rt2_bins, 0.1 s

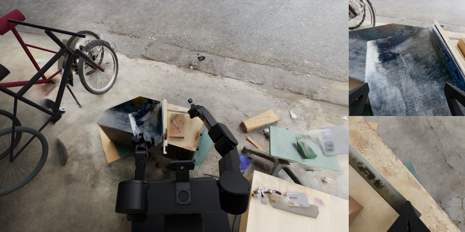R 664 -126 16, 51 28 -81, 49 -87 1, 0. L 449 219 79, 94 -3 -34, -3 -100 0, 99. Camera -109 36 1225, 52 -2 -85, -5 -100 -1

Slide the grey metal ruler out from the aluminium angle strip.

0 127 128 128 127 132 127 255 128 128 128 128 128 128 3
